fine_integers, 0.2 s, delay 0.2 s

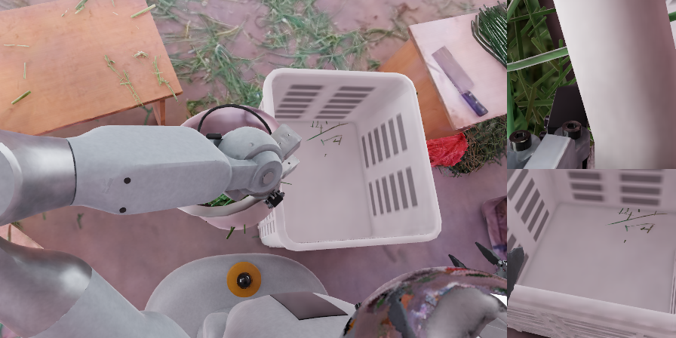R 147 -490 522, 81 29 -50, 26 -96 -13, 92. L 289 -14 516, -1 -33 -94, -76 -61 22, 22. Camera 146 201 1307, 24 -22 -94, -6 -97 22
14675,-48971,52246,-25204,-2336,-14098,9220,28895,-1424,51644,25631,-11925,1821,2214

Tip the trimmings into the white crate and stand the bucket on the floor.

14666,-48954,52255,-25203,-2343,-14087,9220,27563,-8702,58656,23667,-11958,1158,0
